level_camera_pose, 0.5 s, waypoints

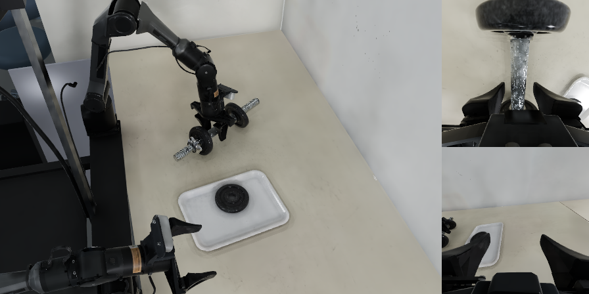R -41 813 470, 89 32 33, 29 14 -94, 100. L -18 951 958, 12 98 -14, 72 -19 -67, 58. Camera 994, 0 73 69, 100 0 0
R490703367589532533529514406100 L496738490512598486572481433058

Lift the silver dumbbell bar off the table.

L496740489513598486570481432054
